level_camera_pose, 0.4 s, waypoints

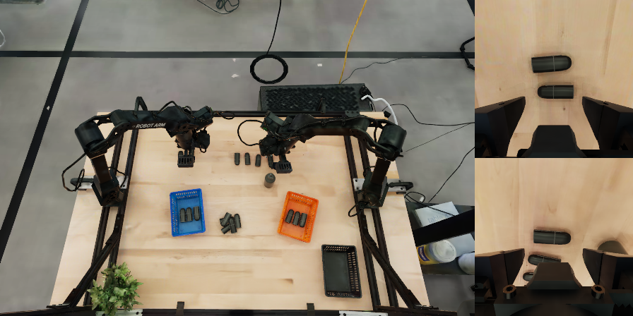R 130 990 445, -27 96 -5, 16 0 -99, 70. L -184 991 471, -1 100 0, -1 0 100, 69. Camera 1031, 0 91 41, 100 0 0
R533747361473596495516500401070 L454748368499600500499500600069

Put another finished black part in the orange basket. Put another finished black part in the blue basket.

R533754361470595495516500401070 L454754368499600500500500600070
